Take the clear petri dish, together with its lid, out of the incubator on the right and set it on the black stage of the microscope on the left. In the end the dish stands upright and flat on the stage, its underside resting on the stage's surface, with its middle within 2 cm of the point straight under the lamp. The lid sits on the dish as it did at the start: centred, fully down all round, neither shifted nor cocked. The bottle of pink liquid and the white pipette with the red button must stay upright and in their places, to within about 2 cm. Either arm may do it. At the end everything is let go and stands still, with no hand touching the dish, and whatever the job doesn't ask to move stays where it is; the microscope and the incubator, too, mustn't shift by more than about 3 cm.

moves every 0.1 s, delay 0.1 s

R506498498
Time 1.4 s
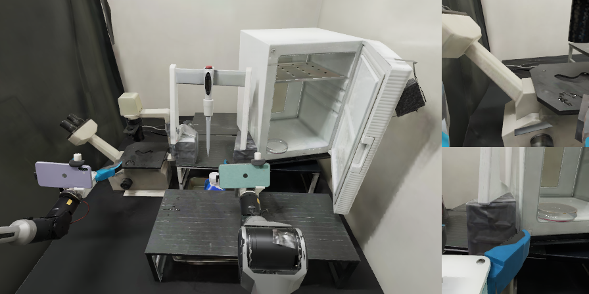C535 R518634424501503600600495499117 L386633427500503600600501500116

R513496496
R525493492500499501495
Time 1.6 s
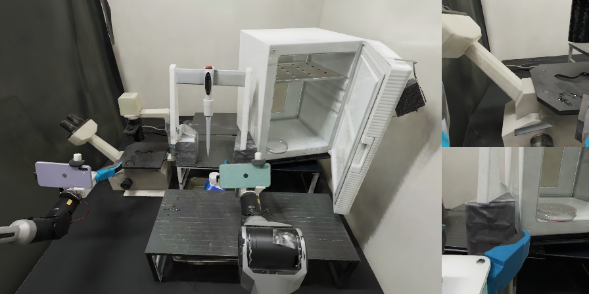C535 R519634424502503600600495498117 L386633427500503600600501500116

R531488489501498501495
R535486488502497501495
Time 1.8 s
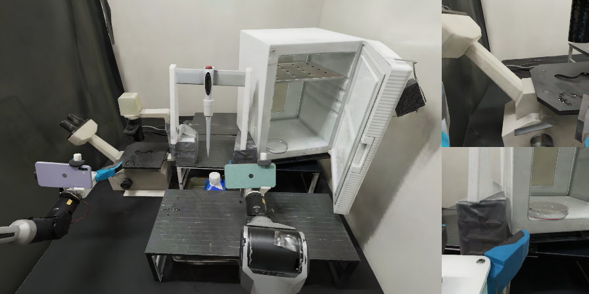C535 R524633423502504600600496498113 L386633427500503600600501500116

R534486489501497501500
R534484490502497501500
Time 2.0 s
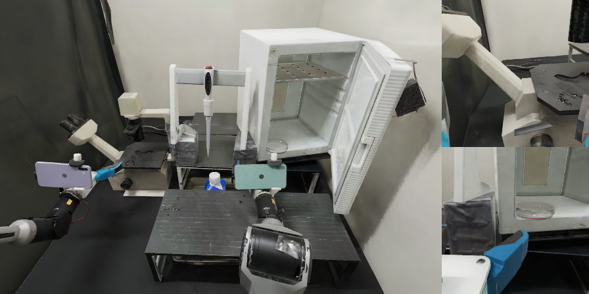C535 R530633421501505600600497499110 L386633427500503600600501500116

R534479492503497501500
R536478494504497500495
